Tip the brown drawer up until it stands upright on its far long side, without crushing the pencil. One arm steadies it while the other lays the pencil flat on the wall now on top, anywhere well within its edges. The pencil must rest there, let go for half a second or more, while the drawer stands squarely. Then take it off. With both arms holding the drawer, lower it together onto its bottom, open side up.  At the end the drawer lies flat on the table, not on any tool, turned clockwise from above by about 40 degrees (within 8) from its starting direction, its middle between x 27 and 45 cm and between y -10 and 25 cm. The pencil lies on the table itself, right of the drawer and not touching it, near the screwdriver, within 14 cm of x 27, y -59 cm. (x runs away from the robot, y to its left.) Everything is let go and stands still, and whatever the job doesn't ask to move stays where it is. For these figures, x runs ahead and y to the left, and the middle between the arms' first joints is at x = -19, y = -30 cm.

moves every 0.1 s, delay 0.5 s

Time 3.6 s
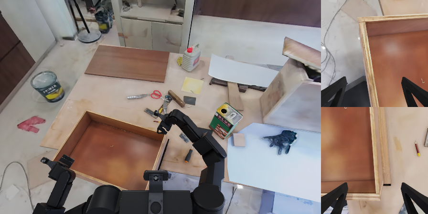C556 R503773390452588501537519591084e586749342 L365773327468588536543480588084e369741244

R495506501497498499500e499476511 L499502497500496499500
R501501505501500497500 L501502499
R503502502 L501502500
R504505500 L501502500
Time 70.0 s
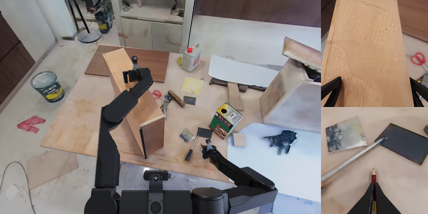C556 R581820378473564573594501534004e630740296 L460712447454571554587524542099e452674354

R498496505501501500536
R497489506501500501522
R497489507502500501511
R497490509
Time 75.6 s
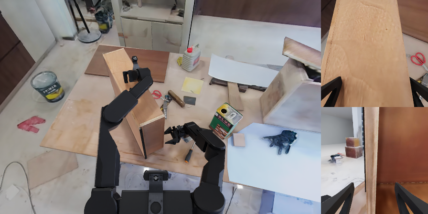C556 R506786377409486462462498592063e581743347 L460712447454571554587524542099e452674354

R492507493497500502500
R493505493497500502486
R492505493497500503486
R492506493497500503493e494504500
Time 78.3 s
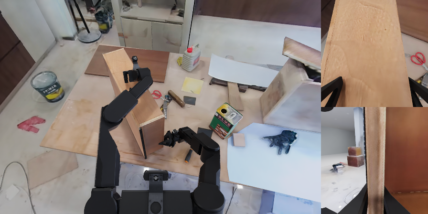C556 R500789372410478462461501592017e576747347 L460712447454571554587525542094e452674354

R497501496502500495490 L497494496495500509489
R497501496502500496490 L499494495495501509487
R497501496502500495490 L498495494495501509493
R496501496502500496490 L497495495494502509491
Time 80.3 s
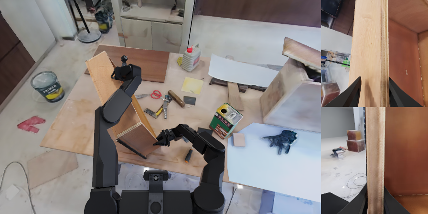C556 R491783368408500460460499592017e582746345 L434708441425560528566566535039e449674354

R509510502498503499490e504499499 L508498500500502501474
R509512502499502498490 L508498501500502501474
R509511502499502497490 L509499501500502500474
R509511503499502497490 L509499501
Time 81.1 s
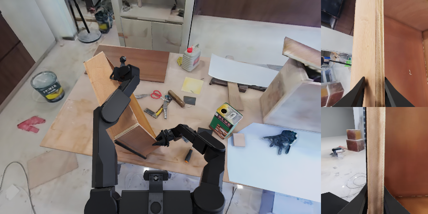C556 R490782367408501460460499592017e582745345 L431709441424559526565569533028e448674354

R509510503499502497490 L505498500
R509510503499502498490 L504498501
R509510503499502498490 L503498500
R509510502499502497490 L503498500
R508510502499502497490 L503498500
R508510503499502497490 L503498500
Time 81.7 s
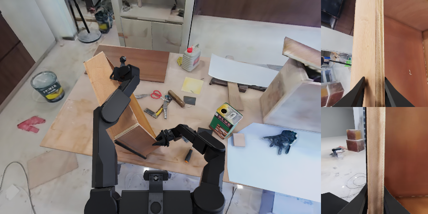C556 R490782367408501460460499592017e582745346 L431709441424559526565569533028e448674354

R508510502499502497490 L503498500
R508510503499502497490 L503498500
R509509502499502498490 L503498500
R508509503 L503498500
R508510502500502497490 L503498500
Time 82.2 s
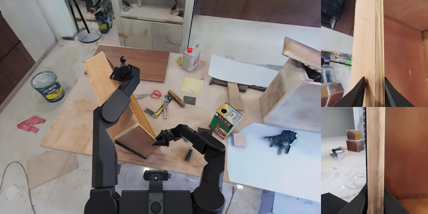C556 R490782367408501460460499592017e582745346 L432709441424559527565569533028e448674354

R508510502500502497490 L503498500
R506509502499502499490 L497498497
R504508501498502501490 L491498494
R500508499499501497490 L480498488
R496508499501500492490 L470500484499500500490
R500500500500500500490 L500500500500500500490
R500500500500500500490 L500500500500500500490
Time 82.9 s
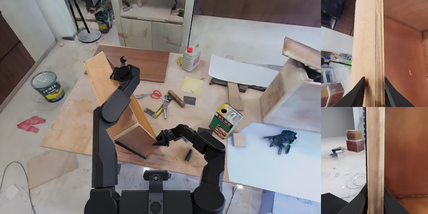C556 R490782367408500460460499592017e583745345 L432709441424559527565569533028e447674354

R503503502 L511500505502499500476
R502503501 L507501503501500500476
R501502501 L506501503501500500476e506503502
R501502501 L505501502
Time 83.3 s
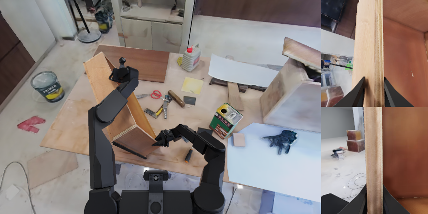C556 R488781366409501459459499591017e583745345 L428709438424558529565570530025e443671353

R500501501 L502502501501500499490
R499501500501501498490 L499502499502500498490
R497500499501501497490 L494502497502500497490
R496499498502500497490 L487502494502500496490
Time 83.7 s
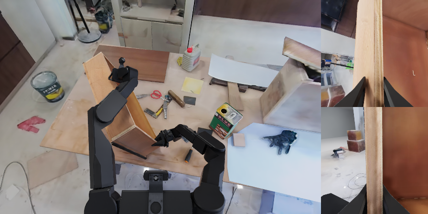C556 R489782366409501460460501591017e582745345 L429709439424558529565570531025e443671353

R495499498503500497490 L485502493502500495490
R494499497503500496490 L484503492502500495490
R495499497502499496490 L484503492502500495490
R495499497503499496490 L485503493501500495490
R495499498502499496490 L485503493501500494490
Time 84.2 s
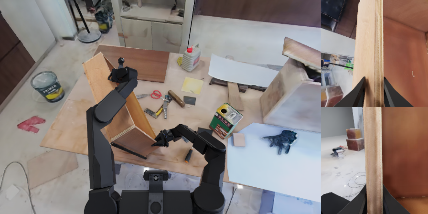C556 R489781366408504460460502592017e583745345 L428709438424558530565568533026e441671352

R495499497502499496490 L484504492502500494490
R495499497503499495490 L484504492502500494490
R495499497503499495490 L485504492502500494490
R496499497502499496490 L486504493501500495490
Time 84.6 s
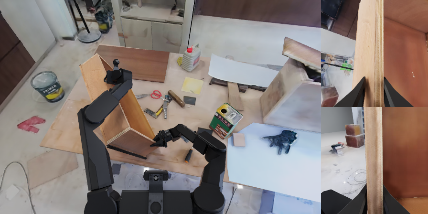C556 R487781365408508461461501592017e584744345 L423709436427560532568564535025e433669350

R496500497502499496490 L487504493501500495490
R496500497503499496490 L486505493502500495490
R496500497503499496490 L485506492502500494490
R496500497502499495490 L485506492502500494490
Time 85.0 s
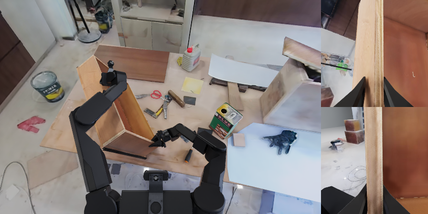C556 R484780363409515461461500592017e583743346 L416711433431564534572559536025e424668347

R496500497502499495490 L486506492502500494490
R496501497503499495490 L486506493502500495490
R496500497503499495490 L487506493502500495490
R496500497502499495490 L487506493501500494490
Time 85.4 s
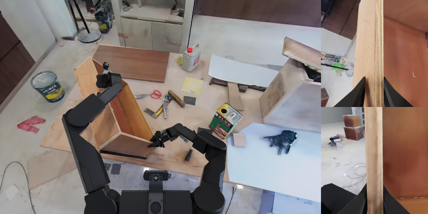C556 R482780363410519461461500592017e583742346 L411712430433566535574555538025e417668344

R497500497502499495490 L487506493502500494490
R497501497503499496490 L488507493502500494490
R497501497503499496490 L488507493502500495490
R497501497502499495490 L488507493502500495490
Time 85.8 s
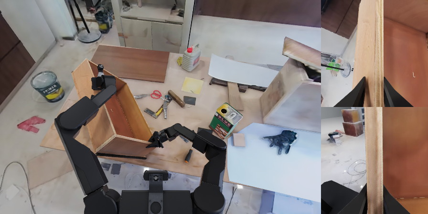C556 R480779361411525462461500592017e583741347 L405714427436568537577551539025e410669341

R497501497502499495490 L488508493502500494490
R497501497503499495490 L488508493502500494490
R497501497502499495490 L488508493502500494490
R497501497502499495490 L488508493502501494490
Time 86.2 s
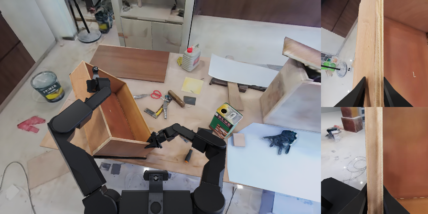C556 R478779360412530463461499592017e582739348 L400716425440570538579546540025e403670338

R497502497502499495490 L488508493502501495490
R497501497502499496490 L489508493502500495490
R497502497502499496490 L490508494502501495490
R496501497502499496490 L489508493502501494490
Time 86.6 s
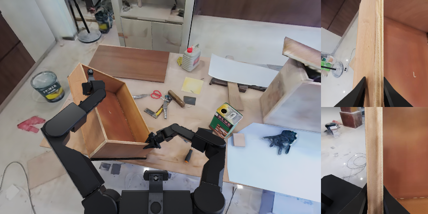C556 R476779359414536464461499592017e581738349 L395718422443572540581541541025e397672335

R496502496502499495490 L489509493503500494490
R497502497502499495490 L489508494503500495490
R497502497503499495490 L491508494502501495490
R497502497502499496490 L491508494502501495490
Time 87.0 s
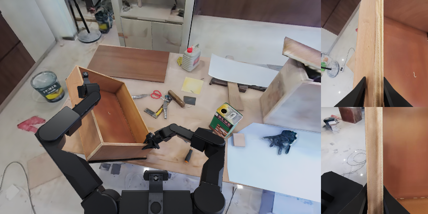C556 R474779358416540465461499592017e580736350 L390721420447574541583536542025e391675331

R497502496502499496490 L491508494503501494490
R496501496502499496490 L491508494503501494490
R496501496502499495490 L491507495503501495490
R496502497502499495490 L492506495503501495490
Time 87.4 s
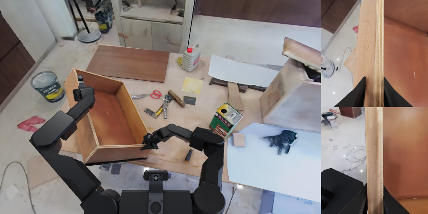C556 R472779358418545466461498592017e579735351 L385724417450575543584531544025e386678327

R497502497503499495490 L493505496503501495490
R496502497502499496490 L494503496503502495490
R496501497502499496490 L494502497504502495490
R495501497502499496490 L494501497505502495490
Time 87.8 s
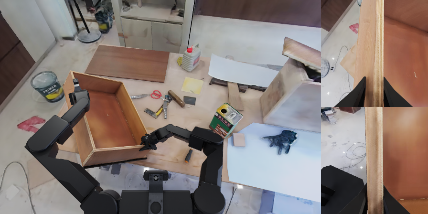C556 R470780356420550467461498592017e577734352 L380728415454577544586526545024e381681323

R495501497503499496490 L495501497505502495490
R496501497503499496490 L495500497505502495490
R496501496502499496490 L495499498505502495490
R495501496502499496490 L495498498505501495490
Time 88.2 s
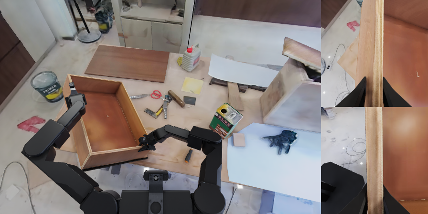C556 R469781355423555468460498592017e575733353 L375733412457578545587522545023e377684319

R495502496502499496490 L495497498505501495490
R495501497502499496490 L495497499505502495490
R494501497502499496490 L495497499506502495490
R493501497503499496490 L494496499506501495490
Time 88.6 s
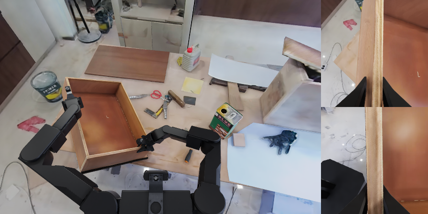C556 R467782354425559469460497592017e573732354 L370738410461579547588516545023e374688315

R494501497503499496490 L495496499506501495490
R494501496502499496490 L495495500506501494490
R493501496502499496490e491499502 L495495500506502494490
R495500497502499497490 L498490502506501496490
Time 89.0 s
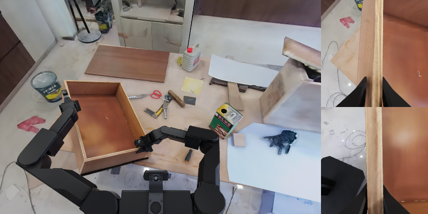C556 R465783353429564471460497592017e571731354 L366743407465580548588511546022e371691311

R495497499 L499488503506501497490
R493496499501500499490 L499485505507502496490
R492496499502500499490 L498485504508501496490
R493496500 L499482505507501497490
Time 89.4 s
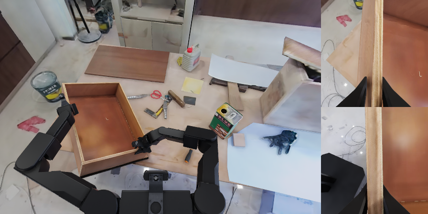C556 R463784352433568472460498591017e569731355 L362749405469581549589506546022e369693308

R493495499501499500490 L500481506507501497490
R493495499 L499482505508501497490
R492497499502499499490 L498484504508501496490
R492497498 L498483505507501496490
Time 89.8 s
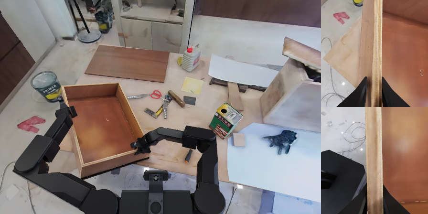C556 R463785352435571473459498591017e567731355 L361752404471582549589504546021e368694307

R493496499501500499490 L499481505507501497490
R494496499 L501478506507501498490
R494496499 L501477507507501498490
R495497499 L502477507507501498490
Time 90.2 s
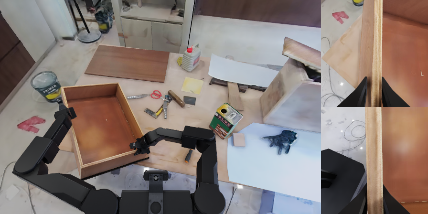C556 R463785351436572473459497591017e566731356 L359754403472582550589502546021e367695306

R495497499 L502477507507501498490
R495496499 L502477507507501498490
R495496499 L502477507507501498490
R495497498 L502477507507501498490
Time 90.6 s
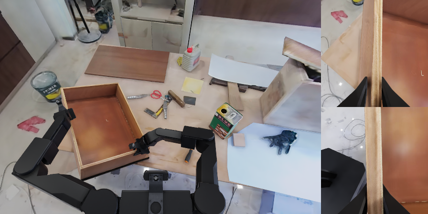C556 R462785351437573474459498591017e566731356 L359755402473582550589501546020e367696305

R495497498 L502476507507501498490
R495496499 L502477507507501498490
R495496499 L502477507507501498490
R495497499 L502476507507501498490
R495497498 L502477507507501498490
R495496499 L502477507507501498490
R500500500500500500490 L500500500500500500490
hold
L504495502
R499497503 L509485507
R499496503 L513477511504502499490
R499496503 L516473514504503499490
R499496503 L519470516505503499490
R498496504 L521467518506503499490
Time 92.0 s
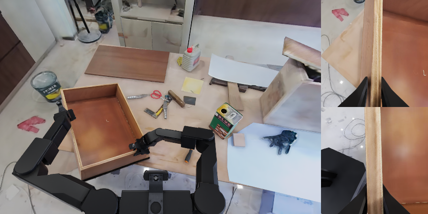C556 R462786351437573474459498591017e566731356 L358757401472583548588502547019e367696305

R497495504 L523465519507504499490
R497495504 L526463520508505499490
R500494505 L527461521508505499490
R500494505 L529459522508506498490
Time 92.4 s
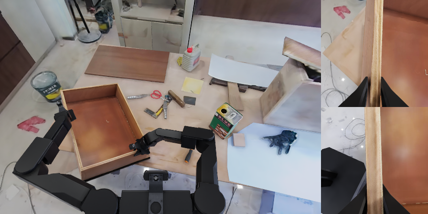C556 R463786350437573473459498591017e566731356 L358757400471585545587504549019e367696306

R498494505 L530458524508506498490
R497495504 L530458523508506499490
R495496503 L527464522509506498490
R494497502503500499490 L523469519509507497490
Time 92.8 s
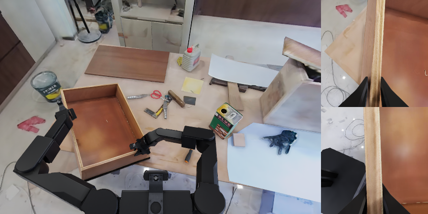C556 R463786351437573473459499591017e566731356 L359756400470585543586505551019e368695307

R492498501503500497490 L518475517510507496490
R491498501504500496490 L514480515510506495490
R500500500500500500490 L500500500500500500490
R500500500500500500490 L500500500
